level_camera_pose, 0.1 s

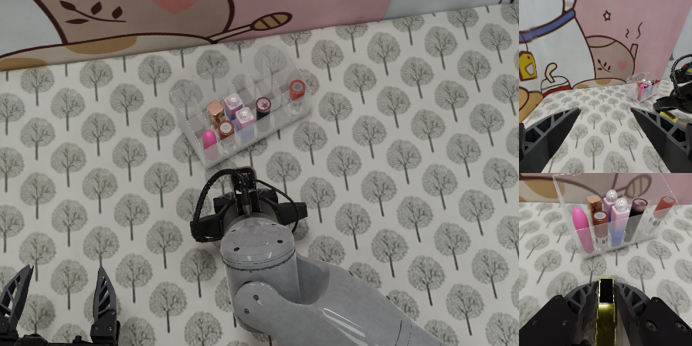R -23 935 317, -10 77 63, 99 0 16, 26. L -229 817 181, 2 24 97, 100 2 -3, 79. Camera 952, 0 93 36, 100 0 0
R494734329490577563599500516026 L443704295502524597600502497079

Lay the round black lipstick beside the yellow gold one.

R494732329490577563599500516025
